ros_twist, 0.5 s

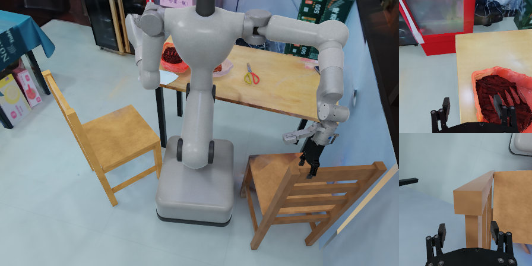R -475 -457 158, -27 14 -95, 95 18 -25, 71. L 457 333 173, 77 -21 -60, -24 -97 3, 71. Camera -1170 -72 1073, 67 4 -74, 10 -99 3

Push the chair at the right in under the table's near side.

right_twist: {linear: {x: 0.002, y: 0.000, z: -0.041}, angular: {x: 0.01, y: -0.01, z: -0.02}}
right_gripper: {position: 0.045}
left_twist: {linear: {x: 0.000, y: 0.000, z: 0.000}, angular: {x: 0.00, y: 0.00, z: 0.00}}
left_gripper: {position: 0.071}
